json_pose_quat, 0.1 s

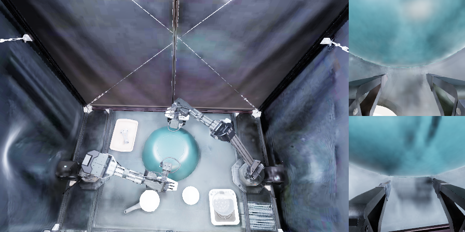R 320 -28 20, -23 1 -97, 19 98 -3, 63. L -60 38 28, 20 -4 -98, -19 -98 0, 63. Camera -213 4 1236, 44 -1 -90, 2 -100 2
{"right": {"position": [0.320, -0.028, 0.020], "rotation": [0.116, -0.095, -0.989, 0.005], "gripper": 0.063}, "left": {"position": [-0.060, 0.038, 0.028], "rotation": [0.010, 0.990, -0.095, 0.103], "gripper": 0.063}}

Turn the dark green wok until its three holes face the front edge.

{"right": {"position": [0.315, -0.025, 0.020], "rotation": [0.111, -0.090, -0.990, -0.004]}, "left": {"position": [-0.055, 0.037, 0.027], "rotation": [0.014, 0.990, -0.090, 0.104]}}
